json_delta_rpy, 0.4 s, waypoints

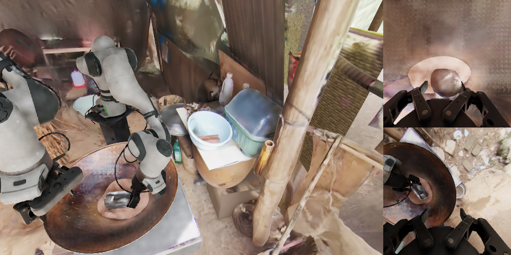R 502 -371 359, -9 0 -100, 6 -100 0, 89. L 512 -146 99, -42 -26 -87, 53 -85 0, 89. Camera 993 -462 907, -37 68 -63, 88 48 0

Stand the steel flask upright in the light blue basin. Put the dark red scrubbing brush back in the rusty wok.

{"left": {"position": {"x": 4.2, "y": 22.4, "z": 92.8}, "rotation": {"roll": 1.3, "pitch": -2.2, "yaw": 1.3}}}
